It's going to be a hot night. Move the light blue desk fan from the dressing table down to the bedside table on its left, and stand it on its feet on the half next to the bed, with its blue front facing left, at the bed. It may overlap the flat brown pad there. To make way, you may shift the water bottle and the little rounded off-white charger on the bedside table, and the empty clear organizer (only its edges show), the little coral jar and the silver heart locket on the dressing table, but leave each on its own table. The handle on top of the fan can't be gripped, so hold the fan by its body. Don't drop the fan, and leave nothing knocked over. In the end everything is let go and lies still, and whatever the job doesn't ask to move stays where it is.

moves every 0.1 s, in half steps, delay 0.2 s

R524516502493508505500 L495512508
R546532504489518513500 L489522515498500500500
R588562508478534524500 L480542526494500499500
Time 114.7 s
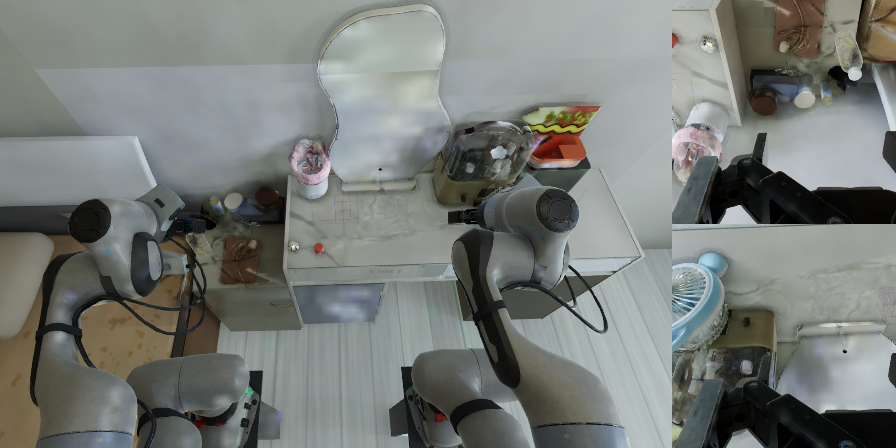C559 R580700370496587549400497497087e573660220 L400702365501589546400503496088e420659217

R619584513471546532500 L470558540492500501500
R641596517465554537500 L461574553490502503495
R651598523460558541500 L452586560488504505495
R652596532460562543500 L448594566486504505493
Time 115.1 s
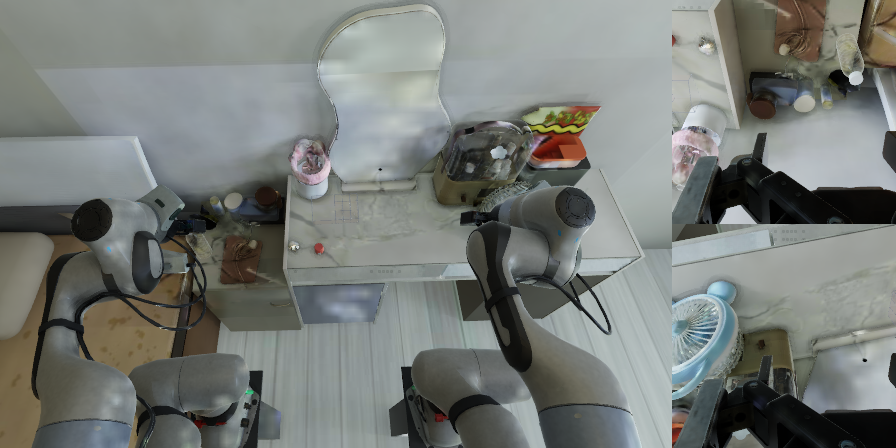C559 R591709369493590542402487511087e572655225 L399707367502589545400504495088e420656220

R651596536458562542500 L444596567486504505500
R651598538458562542500 L444596567486504505500
R651598536456562542500 L446592569486504505500
R654598534456560542500 L447588572486504505500
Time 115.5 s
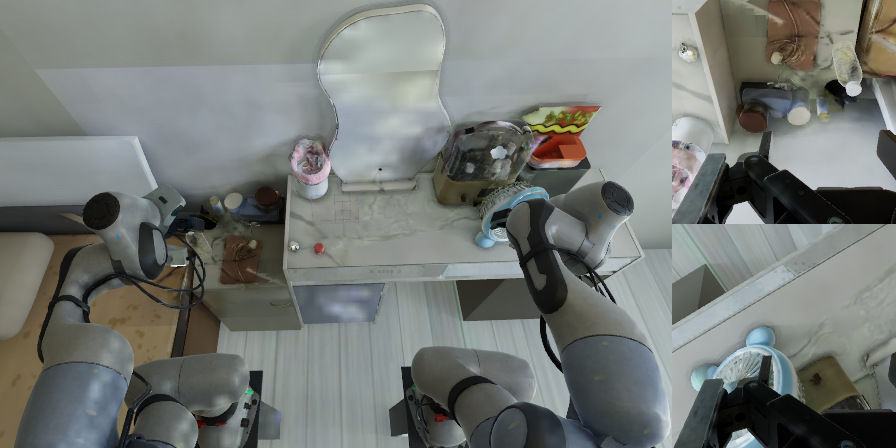C559 R612724371483594529414472542087e574642244 L393721374502592540400504495081e417646233

R654596534456560540500 L449586574486506505500
R653596536456558540500 L449588576486506505494
R653598538456554538500 L449588578486506505494
R657602540458552538500 L449590578486504503492
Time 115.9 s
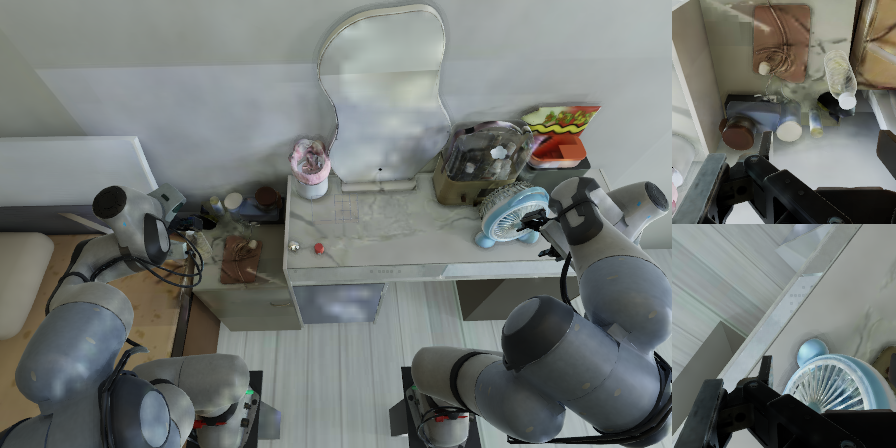C559 R633739372469593518440466572087e581635275 L386734382501594534400503495081e414638251

R661606538458550538500 L451592578486504503500
R663612539458550540500 L451592580488504501495
R663614539460552541500 L451594580488504501500
R639614563462550541500 L451594580488504501500
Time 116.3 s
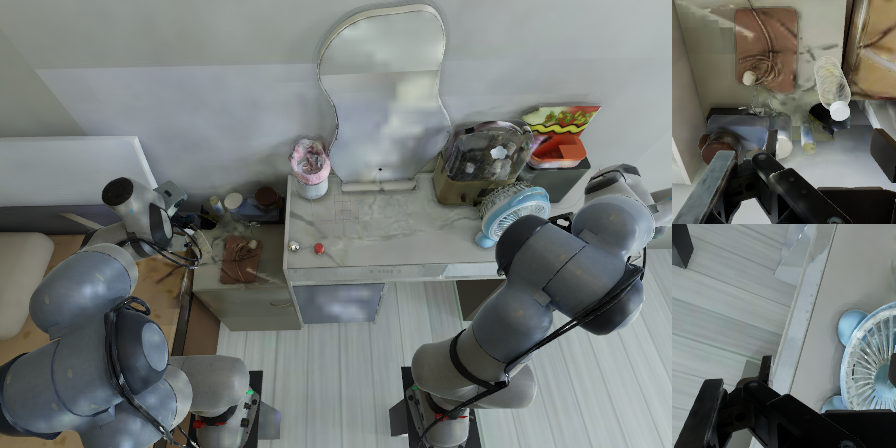C559 R654753376454588512471473592087e591644311 L379748390500596527400501495073e410634272

R615608585464548539500 L451594578488504503500
R573592607471538532500 L451592578488504503500
R541576622476530526500 L451592578488504503500
R511558629482522519500 L455584572490504501495
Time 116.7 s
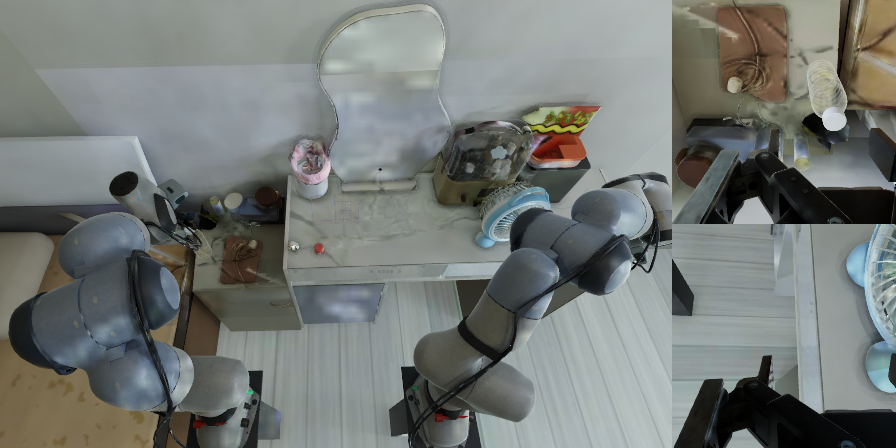C559 R673771382440579511501487599087e611669332 L373761398500598521400501496070e409635293

R492544632487516515500 L458574567492504501495
R486530617489512511500 L465560555494504501494
R487524601493510509500 L472548546
R496512566495508508500 L483528533
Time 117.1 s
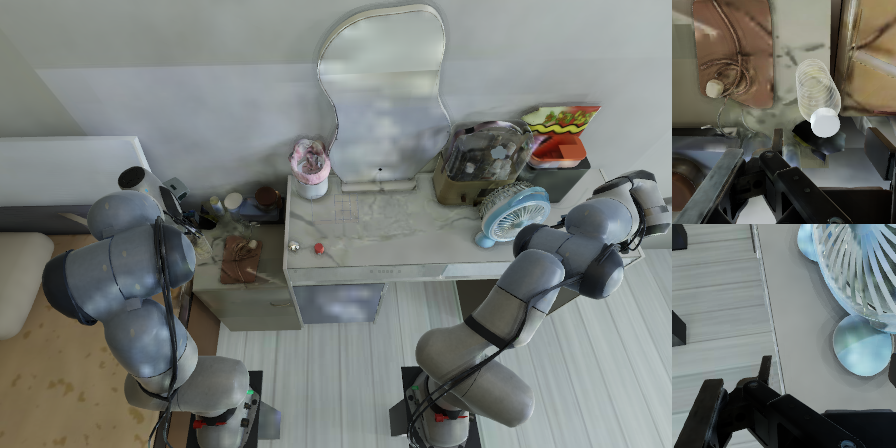C559 R674783399434575511513497599087e622690337 L367773407499599515400500496065e409641311

R505502537499506506500 L492512521
R509492515501506506500 L497502514
R509486507501506506500 L499498510
R505482507501506506500 L501498510
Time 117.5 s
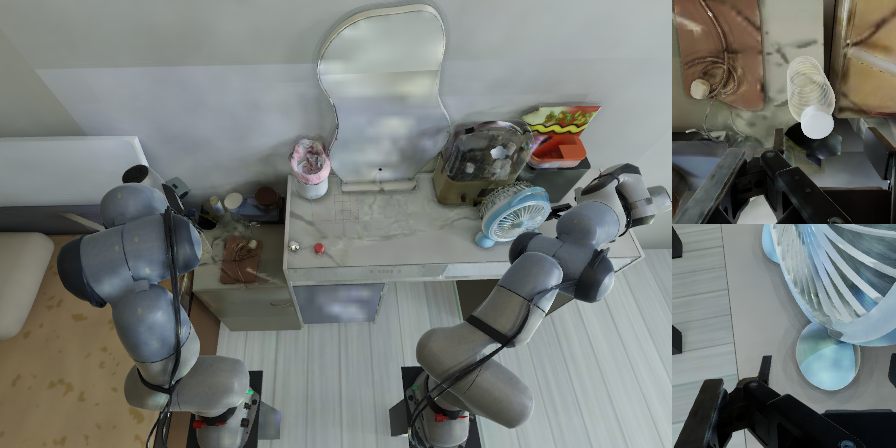C559 R672787409434574509515501599087e625700338 L364778410498599513400498497064e409645318

R503484510502504504500 L501498508
R501490508 L501498506
R499496506 L502500504
R498502504
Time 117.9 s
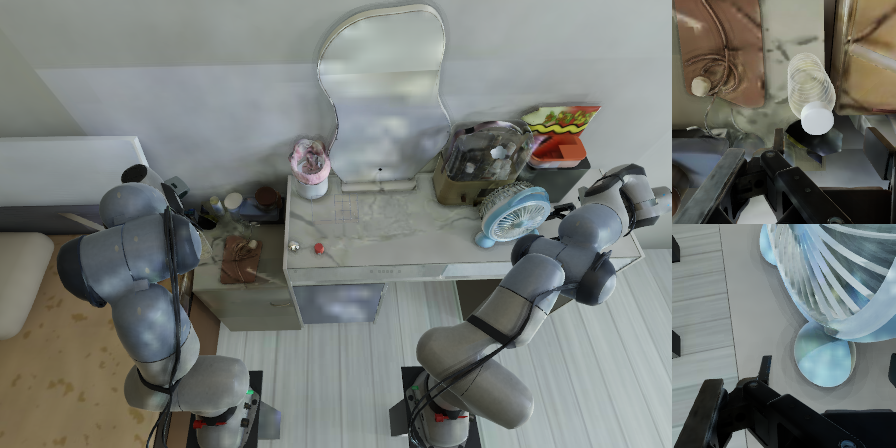C559 R673785409433573511516500599087e626701337 L364778411499599514400499497064e409645318

R498504502
hold
hold
hold
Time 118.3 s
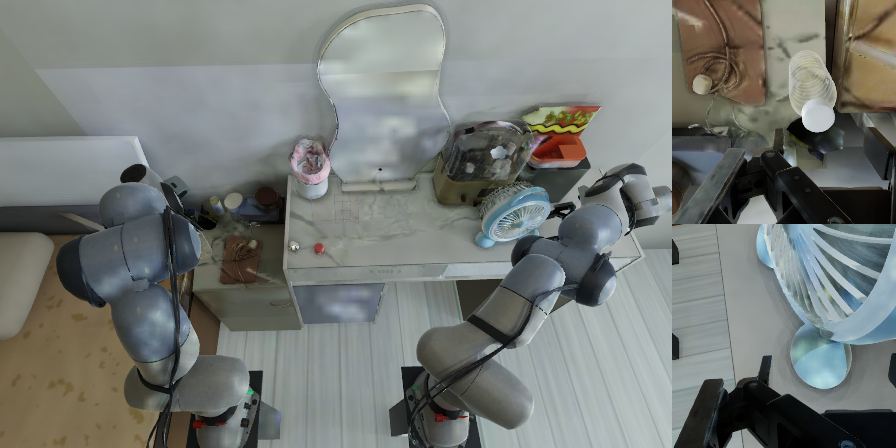C559 R673785410432573511517500599087e627702337 L364778411499599515400500498064e409645318

hold
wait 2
R496514500500502500500 L498518504
R494530501 L495536508
R486546505500504500500 L495552510
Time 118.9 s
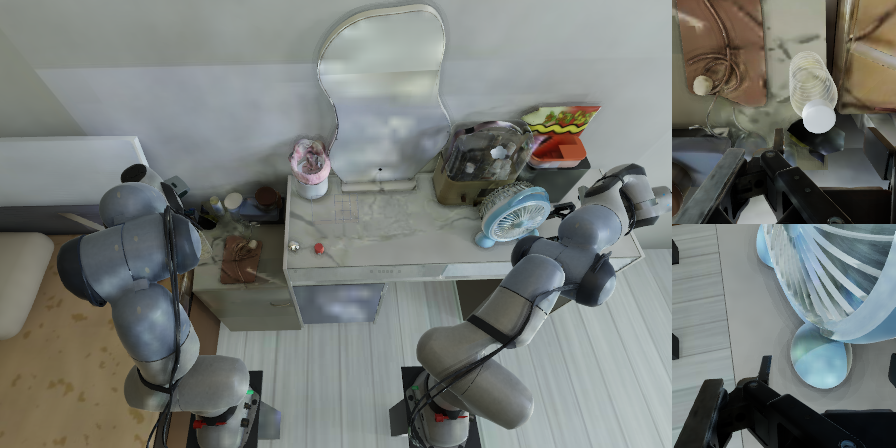C559 R673785410432573511517500599087e627703337 L364778411500599514400500498064e408646319

R479560506 L491562513
R475562508 L490562517
R471556505 L490558517
R469546505 L490550517
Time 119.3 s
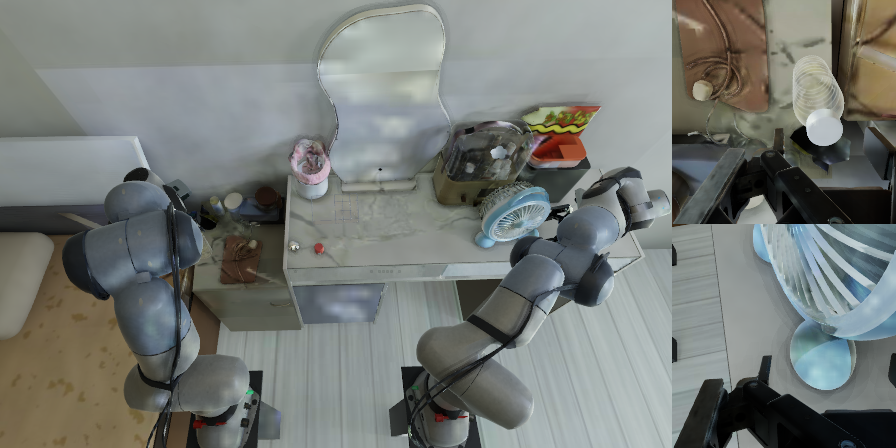C559 R672790410432572512518501598087e626704337 L364785412501599513400502498064e408648323

R469538505 L493542515
R478524502 L493526513
R486514499 L493512509
R492506495 L493502507
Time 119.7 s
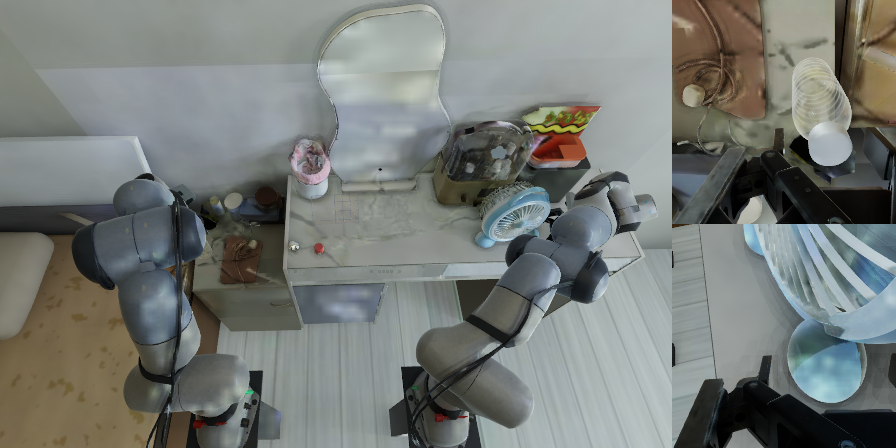C559 R668796411432572512520502598087e625705339 L364793413501599512400501498064e407652328

R496502496 L493496505
R496502496504500498460 L493494505504500502460
R496502496504498498460 L496496504504500502460
R495502493504500498460 L496496504502500502460
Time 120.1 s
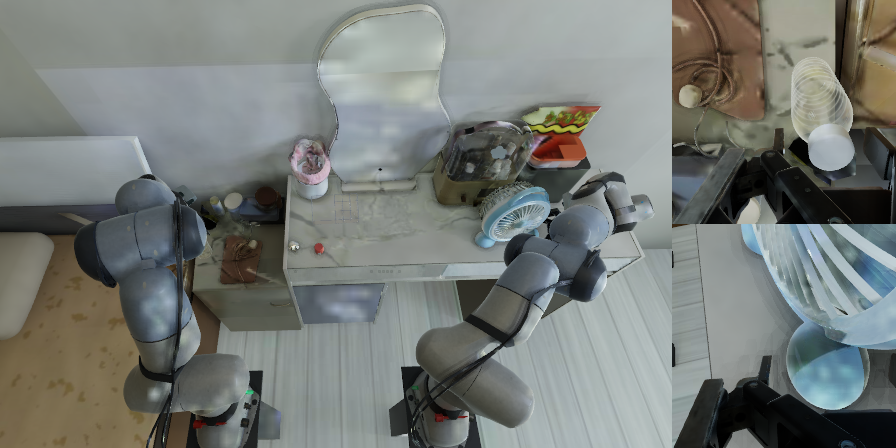C559 R667797412432572512519502598087e624704340 L364794414501599513400501498064e406653329

R493502491502500500460 L498498502502500502460
R491502491500500500460 L500498500500500502465
R491502493498500502460 L502500498500500500467
R493504493498500502460 L502500496500500500467
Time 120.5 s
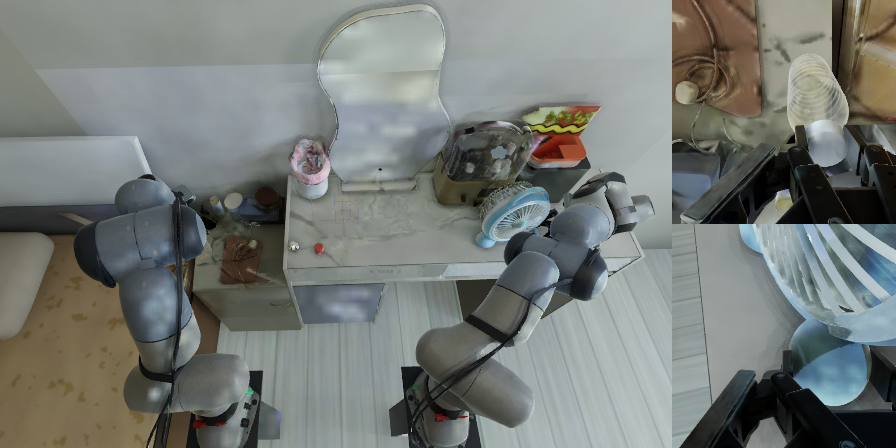C559 R668797412433573513519500598059e623703340 L363794414500599514400500498033e406653329

R494504495 L502500496500500500467
R498502496
L500500496
L500500496
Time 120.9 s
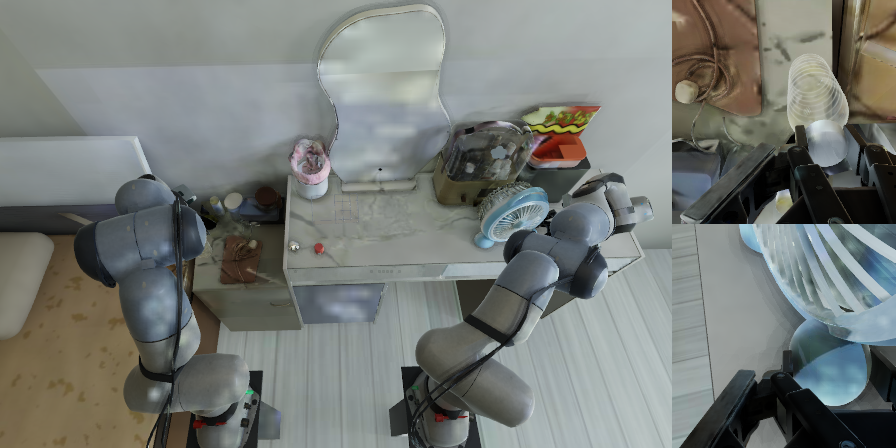C559 R667797411432572514520500598059e623701340 L363794415500599514400500498033e406653329

L500500496
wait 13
R498496498 L500478498
R494490495500502498490 L500458498
R483488492500506498490 L506430501
R471484487500510498490 L512406501
R459486484500514500490 L540416506
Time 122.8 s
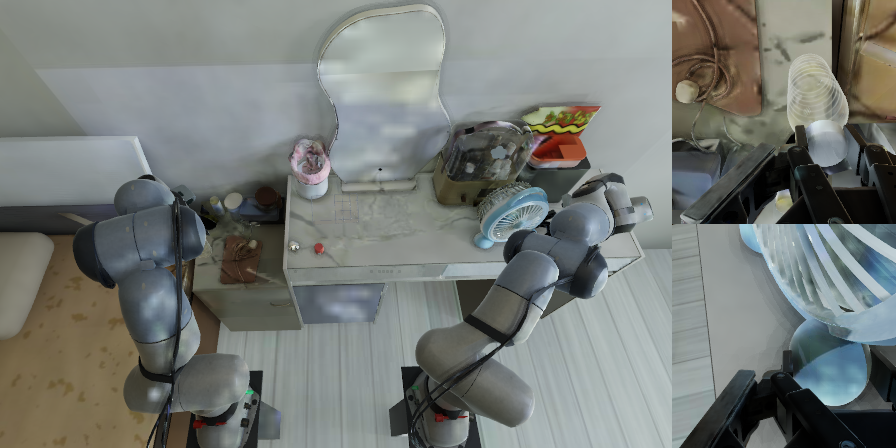C559 R666797411432572513520501598059e622700341 L363792414500599515400500498033e407652328

R451486484502518500490 L569436510
R447486485502520500490 L583460513496496502490
R443486485504522500490 L591482516494496501490
R439486485504524500490 L591492518494496501490
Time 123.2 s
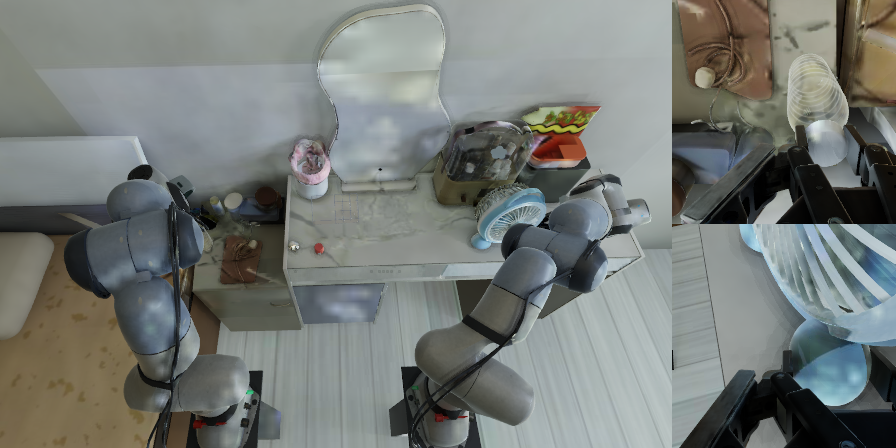C559 R663797409433573514523502597059e619694342 L369782416501599516400501499033e409648323

R435486484506524501490 L587494520494496503490
R443486489506522501490 L565492518496496504490
R439486489506522501490 L564492520496496504490
R437484488506524501490 L568492520498496504490
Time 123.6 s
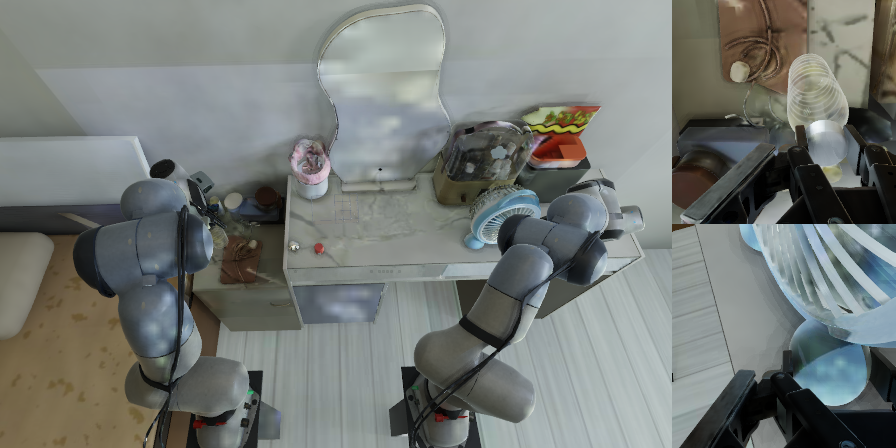C559 R657797406435573519530502595059e613685342 L383781419501599515400502499033e413647322

R433484488506528501490 L578492525498496504490
R441484491504524500490 L566492524
R437484488504524500490 L570490526
R435484488504526500490 L572490530
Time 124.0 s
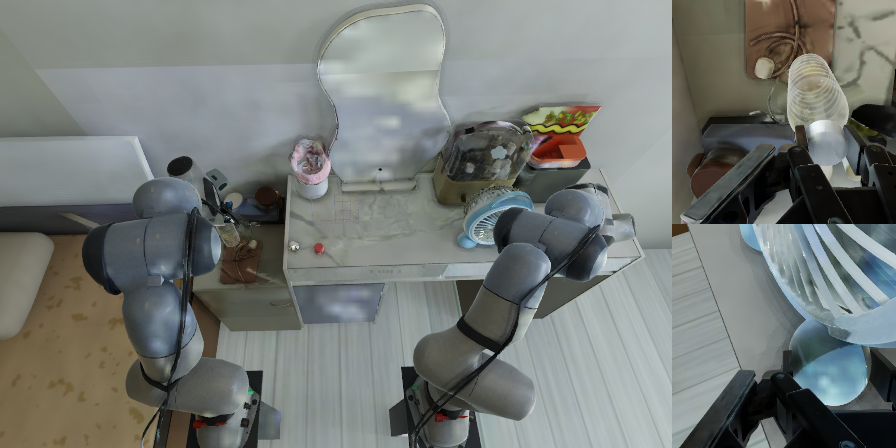C559 R651797404436573524537502593059e608678341 L394781421501599514400502499033e417647322

R433484488504528500490 L579490535500496504490
R441484491504524500490 L565490534
R439484489504524500490 L569492538500496504490
R437484490504526500490 L571494540498496504490
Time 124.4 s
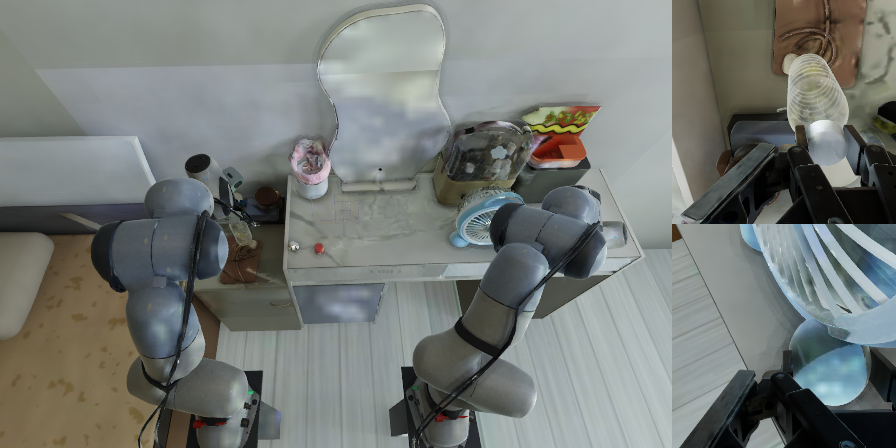C559 R644797402439573529545502589059e604671340 L406781423502599514400502500033e420647322

R435482488504528500490 L578496543497496506490
R443482491504524500490 L565500540497496506490
R437482490504526498490 L569512540497496506490
R431484490504530498490 L571524542495496506490
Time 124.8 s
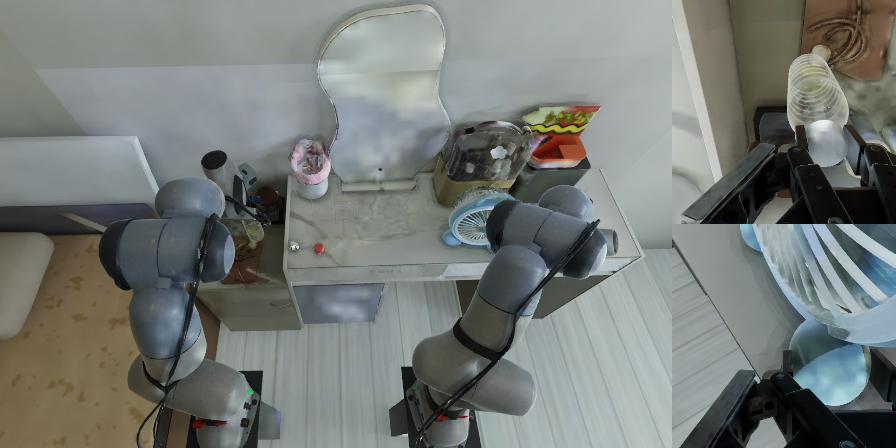C559 R637797400441573535552502585059e599666338 L418779426502599515400502500033e423647322

R431484490504530498490 L563530542495496506490
R419482487502532500490 L545554538495496506490
R411482484502534500490 L523576534495496506490
R405482484502538500490 L505574531497494506490
